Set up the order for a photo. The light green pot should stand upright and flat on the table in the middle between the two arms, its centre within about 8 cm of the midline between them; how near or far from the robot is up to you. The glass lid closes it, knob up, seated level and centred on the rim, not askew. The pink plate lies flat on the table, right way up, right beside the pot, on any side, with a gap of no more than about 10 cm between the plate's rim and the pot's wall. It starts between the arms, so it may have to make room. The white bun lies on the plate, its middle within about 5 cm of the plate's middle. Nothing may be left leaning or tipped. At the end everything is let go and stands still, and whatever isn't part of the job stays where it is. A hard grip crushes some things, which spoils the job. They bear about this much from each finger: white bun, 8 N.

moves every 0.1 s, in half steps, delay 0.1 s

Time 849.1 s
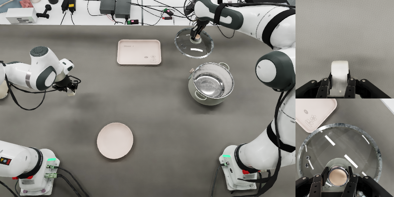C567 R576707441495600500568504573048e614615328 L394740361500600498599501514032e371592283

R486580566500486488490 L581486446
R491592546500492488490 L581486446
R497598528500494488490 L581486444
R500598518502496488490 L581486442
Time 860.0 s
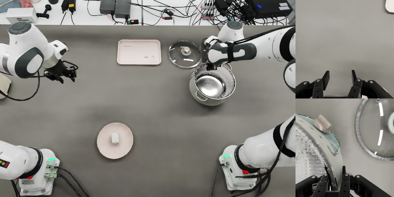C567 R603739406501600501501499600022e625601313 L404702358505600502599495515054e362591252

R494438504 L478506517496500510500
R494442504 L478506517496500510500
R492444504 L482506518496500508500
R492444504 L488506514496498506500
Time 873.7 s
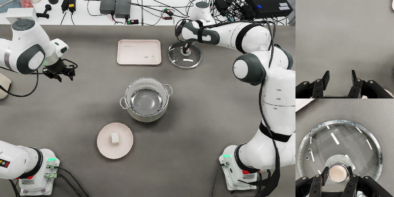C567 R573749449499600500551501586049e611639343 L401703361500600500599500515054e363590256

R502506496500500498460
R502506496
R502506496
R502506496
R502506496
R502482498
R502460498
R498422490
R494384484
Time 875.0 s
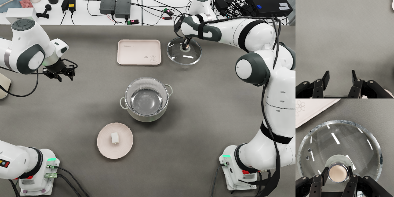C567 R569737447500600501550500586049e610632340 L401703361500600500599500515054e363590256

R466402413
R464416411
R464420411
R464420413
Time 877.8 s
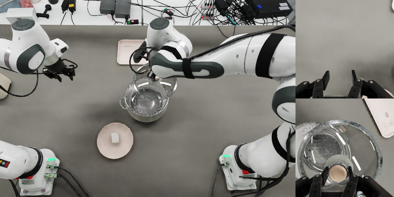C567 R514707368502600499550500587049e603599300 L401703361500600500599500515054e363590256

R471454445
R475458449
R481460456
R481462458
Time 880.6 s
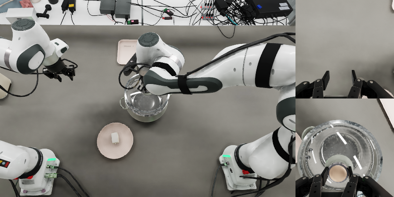C567 R504707353501600500551500586049e601598295 L401703361500600500599500515054e363590256

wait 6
R496510496
R494520492
R492530490
R490536492
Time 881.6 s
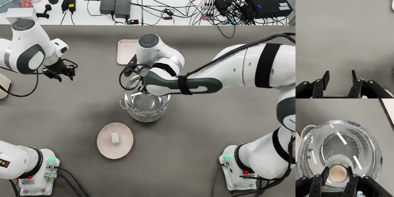C567 R505708352501600500551500586049e601598296 L401703361500600500599500515054e363590256

R490540498
R488540502
R488530504
R490520506
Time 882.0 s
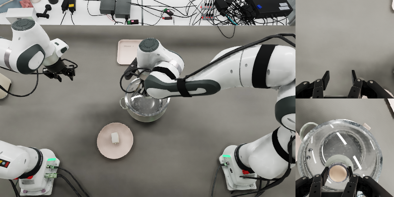C567 R505713350501600499551501586049e601599296 L401703361500600500599500515054e363590256

R490512508
R490506508
R492506508504500502522
R492508508504500502522
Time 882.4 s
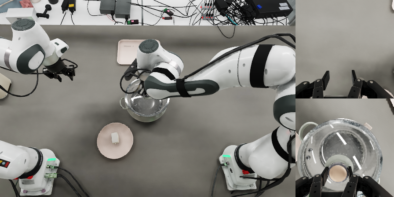C567 R504714350501600498551501586049e600599297 L401703361500600500599500515054e363590256

R494508508504500500522
R496508506502500500517
R500490502
R500472502
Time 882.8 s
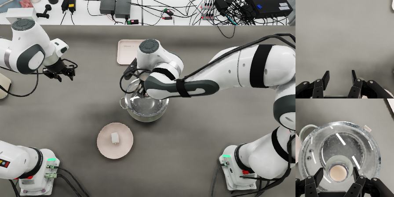C567 R503714351499600500551501586070e600599297 L401703361500600500599500515054e363590256

R508442502
R518418500
R538402501
R552394501
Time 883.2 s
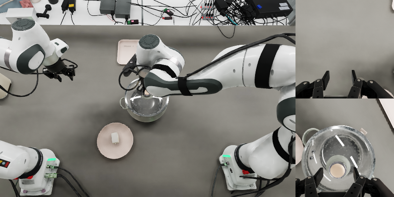C567 R503706353499600502552499586070e602598295 L401703361500600500599500515054e363590256

R560406501494498498500
R562420501494496498500
R558434499492496500500
R556442499492496500500
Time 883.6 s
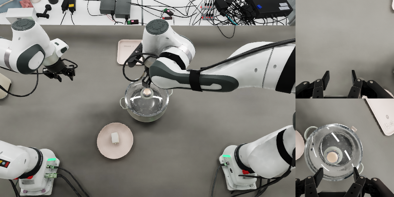C567 R510691355500600504553497585070e608594288 L401703361500600500599500515054e363590256

R556446499492496500500
R558444499492496500500
R544462495492496500500
R528478491492494502500
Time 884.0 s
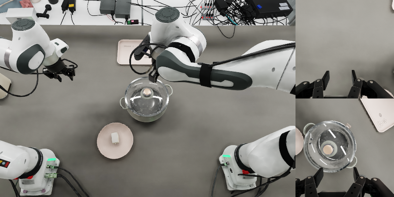C567 R518682357501600504553497585070e612592283 L401703361500600500599500515054e363590256

R514494488492494502500
R508506486490494502500
R508510486490496502500
R508510486490496502500
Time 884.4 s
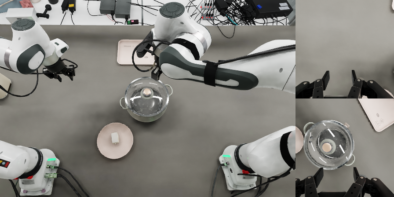C567 R519679357500600504553497585070e613592282 L401703361500600500599500515054e363590256

R508508492492496500500
R506504494
hold
hold
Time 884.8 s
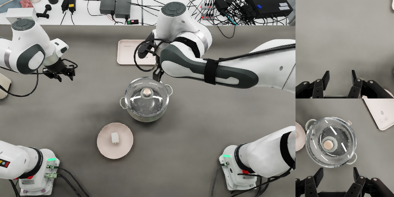C567 R521680356500600500551500586070e613592282 L401703361500600500599500515054e363590256

hold
hold
hold
hold
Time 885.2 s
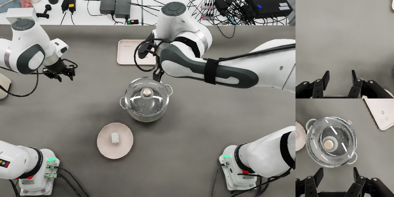C567 R521680355500600499551500586070e613592282 L401703361500600500599500515054e363590256

hold
hold
hold
hold
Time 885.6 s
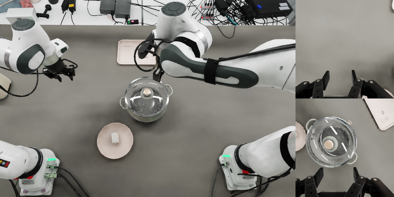C567 R521680355500600499551500586070e613592282 L401703361500600500599500515054e363590256

hold
hold
hold
hold
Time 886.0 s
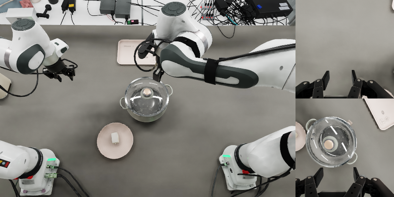C567 R521680355500600499551500586070e613592282 L401703361500600500599500515054e363590256

done
